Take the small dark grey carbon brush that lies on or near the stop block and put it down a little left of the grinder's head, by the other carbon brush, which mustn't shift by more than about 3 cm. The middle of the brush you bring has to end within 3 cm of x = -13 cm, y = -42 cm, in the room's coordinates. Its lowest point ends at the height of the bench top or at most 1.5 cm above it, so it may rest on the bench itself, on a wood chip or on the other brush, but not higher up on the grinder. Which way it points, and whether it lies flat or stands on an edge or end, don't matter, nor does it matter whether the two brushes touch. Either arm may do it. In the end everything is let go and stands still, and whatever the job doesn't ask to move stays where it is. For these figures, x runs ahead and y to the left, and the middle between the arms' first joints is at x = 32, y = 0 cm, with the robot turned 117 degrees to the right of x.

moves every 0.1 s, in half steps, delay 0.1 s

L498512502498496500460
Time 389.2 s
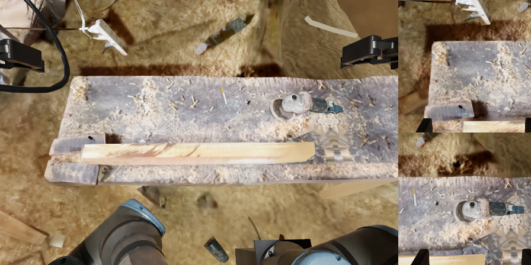C565 R578587325501589546600499499087 L420588321499589546600500503088

L498526502494492498460
L494556506486484495460
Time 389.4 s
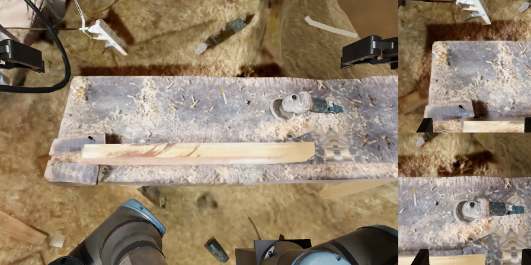C565 R578587325501589546600499499087 L420589321498589545600500504078

L490578507482478493460
L487610511476470493472
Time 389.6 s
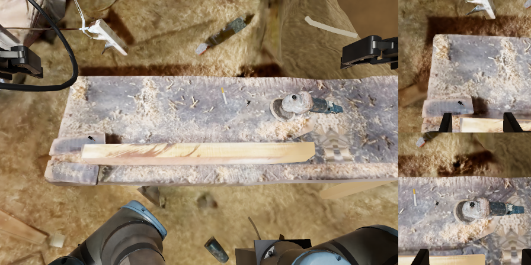C565 R578587325501589546600499499087 L420594322498591541600498510050

L485628513474466492478
L485642515471462490492
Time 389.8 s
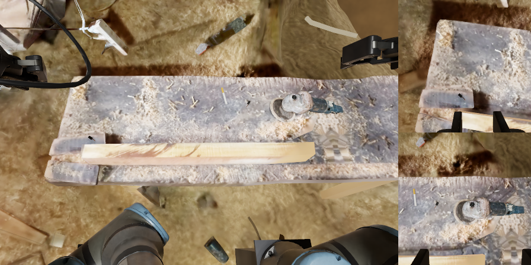C565 R578587325501589546600499499087 L418605323496594534598497520029

L483642515471460490500
L483640515471462490500
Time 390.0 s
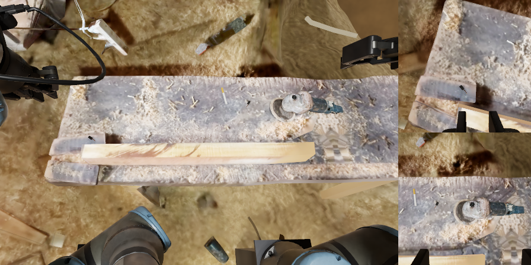C565 R578587325501589546600499499087 L417618324496597524595496532025

L485638513473464490500
L487622511477468491500
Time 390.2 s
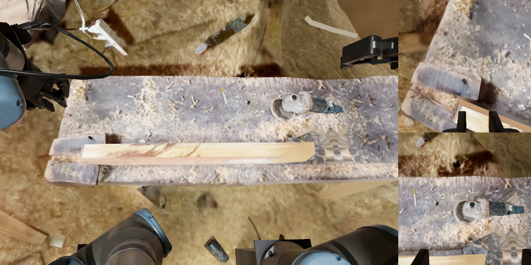C565 R578587325501589546600499499087 L415631325496599514590497544025

L489604509478470493500
L492570507484478495500
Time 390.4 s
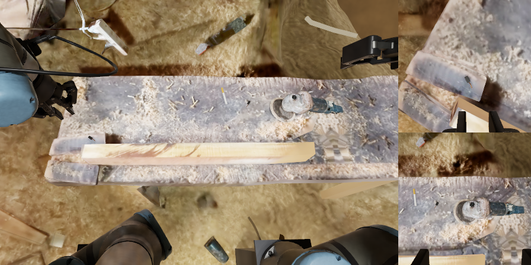C565 R578587325501589546600499499087 L414642326498600507585498553025

L496550504488486497500
L498522502496494498500
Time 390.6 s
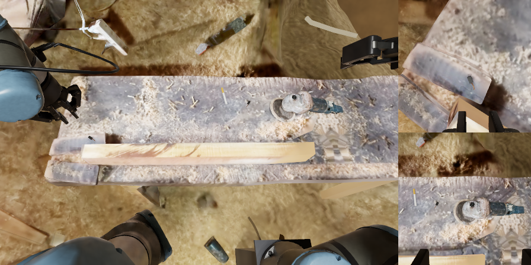C565 R578587325501589546600499499087 L413648327500600501581500559025

L500510502
hold
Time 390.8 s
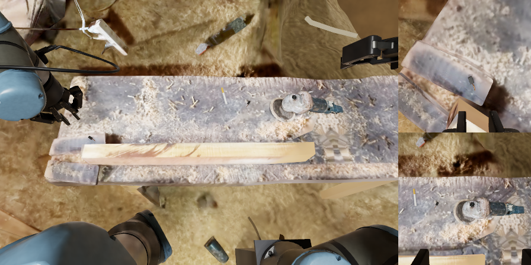C565 R578587325501589546600499499087 L413650327500600500580500560025

hold
hold
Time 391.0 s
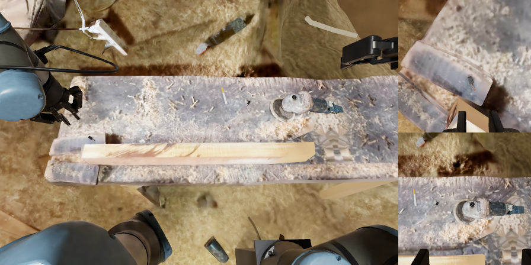C565 R578587325501589546600499499087 L413650327500600500580500560025

L498510500500494500500
L498522502500490500500
L496552502498480500500
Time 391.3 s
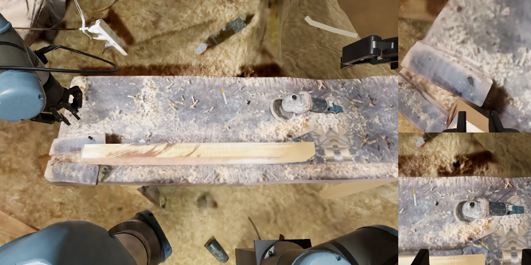C565 R578587325501589546600499499087 L413651327500600500579500562025

L494572504498472500500
L494592502500466500500
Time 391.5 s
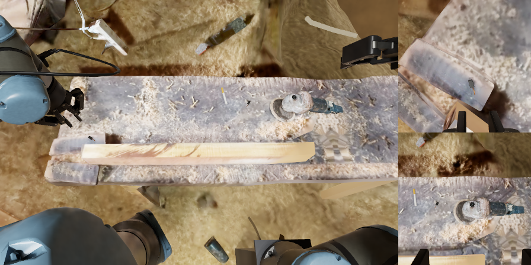C565 R578587325501589546600499499087 L413656328500600500574500567025

L494600502500466500500
L498590500500470500500
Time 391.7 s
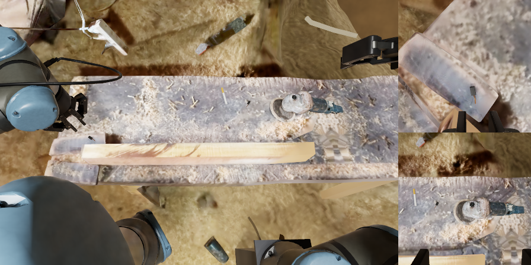C565 R578587325501589546600499499087 L412664328500600500567500575025

L498576500500472500500
L500550500500482500500
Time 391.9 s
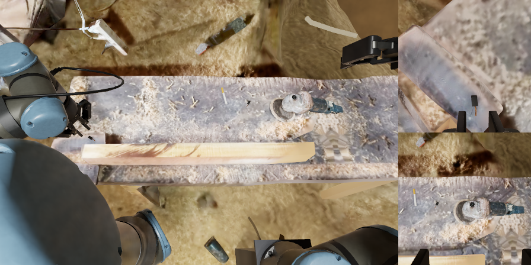C565 R578587325501589546600499499087 L412672328500600500559500581025

L500536500500490500500
L500516500
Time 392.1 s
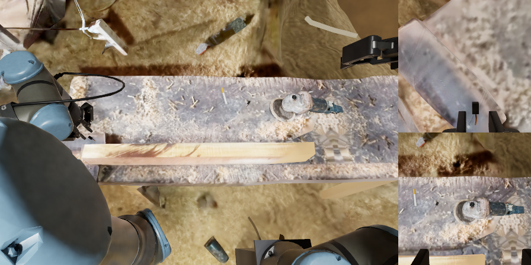C565 R578587325501589546600499499087 L412677328500600500554500584025

L500506498
hold
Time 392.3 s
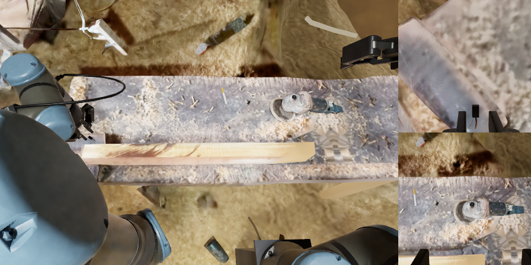C565 R578587325501589546600499499087 L412678328500600500554500584025

hold
L500512498
L500522498
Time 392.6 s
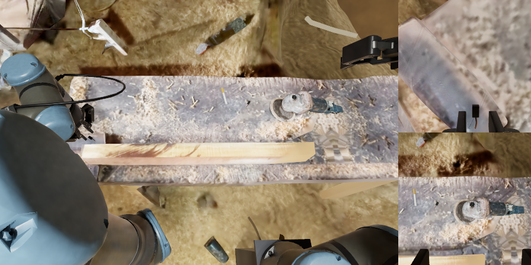C565 R578587325501589546600499499087 L412678328500600500554500584025

L500528500
L500526500
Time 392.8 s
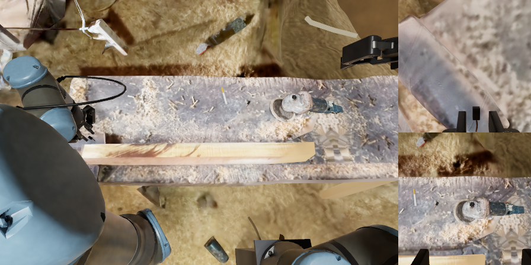C565 R578587325501589546600499499087 L412680328500600500554500584025

L500518500
L500512500
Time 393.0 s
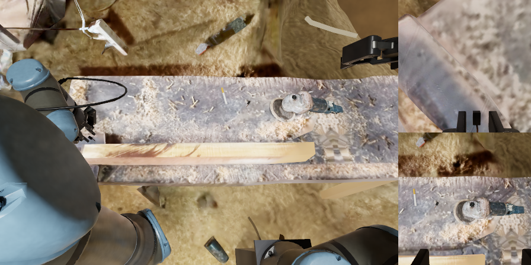C565 R578587325501589546600499499087 L412683328500600500554500584025

L500504500
hold
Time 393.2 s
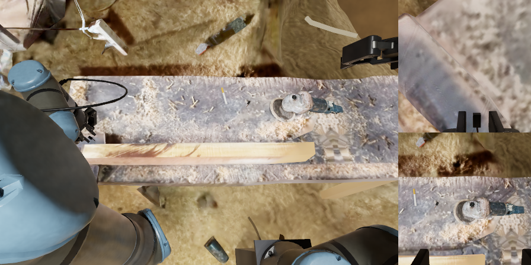C565 R578587325501589546600499499087 L412683328500600500554500584025

hold
hold
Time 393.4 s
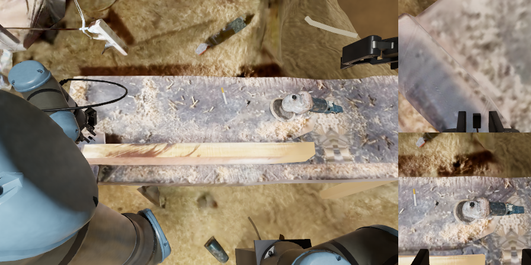C565 R578587325501589546600499499087 L412683328500600500554500584025

L502502498498502500481
L502502498500502500481
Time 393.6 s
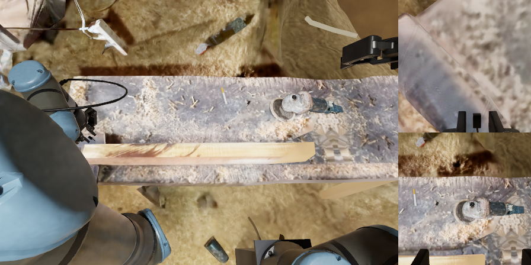C565 R578587325501589546600499499087 L412683328500600500554500584025

L502502498500500500482
hold
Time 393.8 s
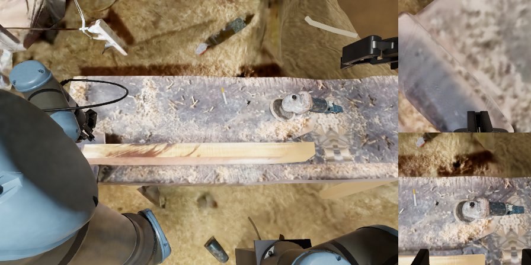C565 R578587325501589546600499499087 L412684328500600500555500584007

hold
hold
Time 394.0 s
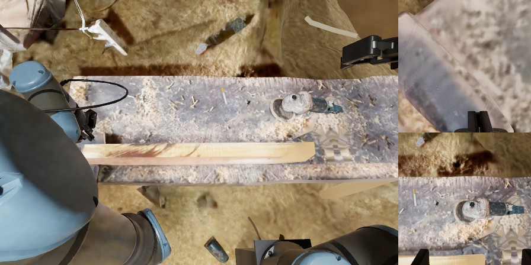C565 R578587325501589546600499499087 L412684328500600500554500584007

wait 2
L500484500500502500494
L500468500500502500494
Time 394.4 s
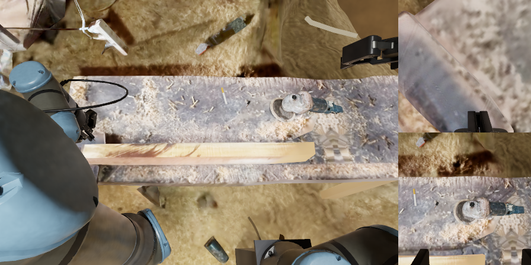C565 R578587325501589546600499499087 L412684328500600500554500584007

L514430507500500500494
L525408510
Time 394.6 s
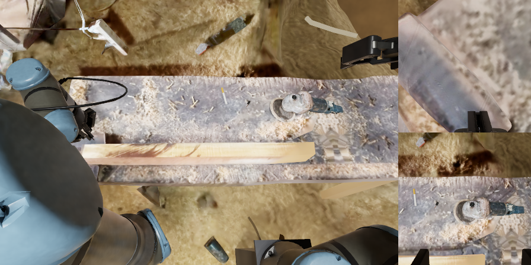C565 R578587325501589546600499499087 L412680328500600500555500584007

L570398526
L604410537
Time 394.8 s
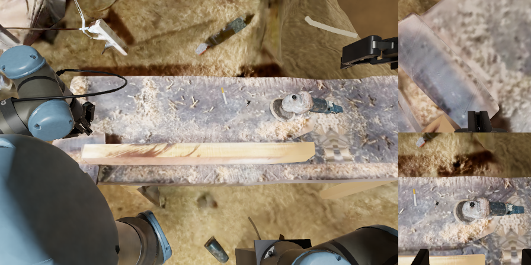C565 R578587325501589546600499499087 L416671329500600500554500584007

L639440551
L647464551
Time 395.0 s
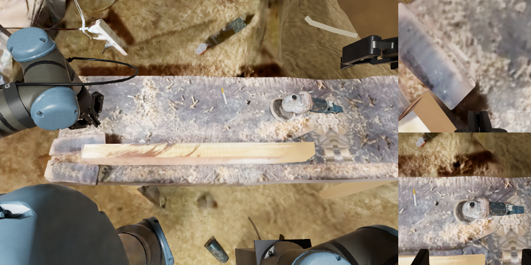C565 R578587325501589546600499499087 L426663333500600500554500584007

L655492554
L655502552
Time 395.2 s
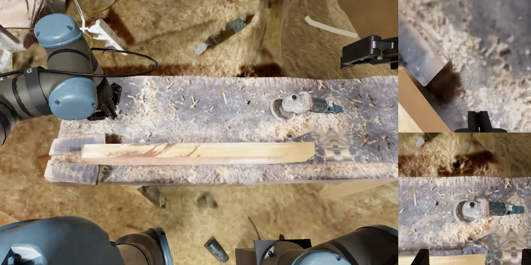C565 R578587325501589546600499499087 L440661338500600500554500584007

L653512554
L655512554
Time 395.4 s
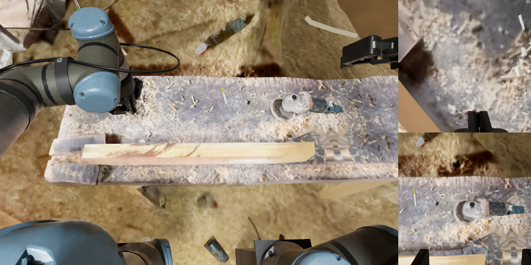C565 R578587325501589546600499499087 L454661342500600500554500584007

L655514554
L655514554
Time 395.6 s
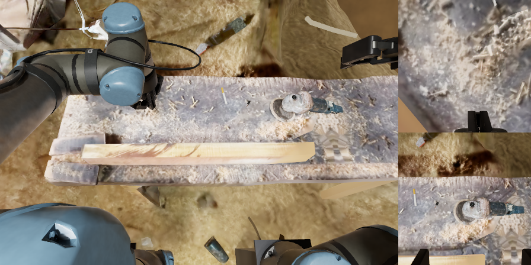C565 R578587325501589546600499499087 L469662347500600500554500584007

L653516554
L655516554
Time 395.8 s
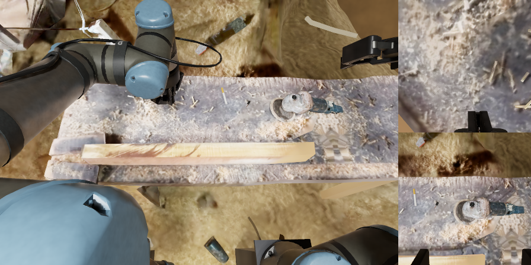C565 R578587325501589546600499499087 L486664354500600500554500584007

L655520552
L655522552
